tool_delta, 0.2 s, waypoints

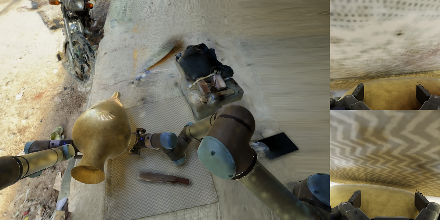R -329 877 445, -82 50 27, -21 17 -96, 88. L -548 883 444, 86 46 23, -21 -9 97, 87. Camera 925, -11 80 59, 99 14 0

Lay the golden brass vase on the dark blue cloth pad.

R492501497499500501499 L493498500500500500500
